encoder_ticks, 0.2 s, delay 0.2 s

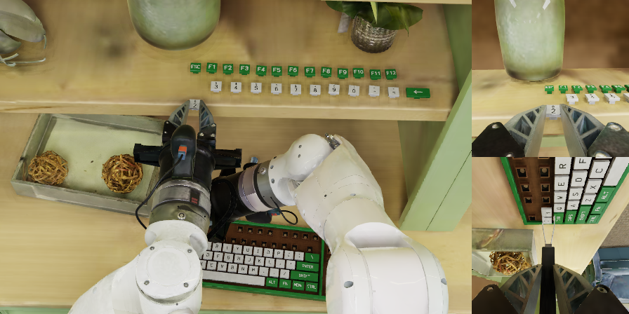R joints -164 91 95 -53 -49 17 -54, 570 57 116, 10 72 -68, -99 14 1, 15. L joints 46 -74 -47 -116 -62 43 69, 603 30 372, 99 -5 -12, -5 -100 -1, 15. Camera 9 -17 1196, 53 -1 -85, 0 -100 2
183,3087,3130,1442,1493,2244,1428,15,2575,1208,1515,727,1340,2541,2833,15

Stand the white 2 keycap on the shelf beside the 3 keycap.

184,3089,3131,1441,1493,2247,1431,0,2514,1194,1524,809,1297,2525,2836,0
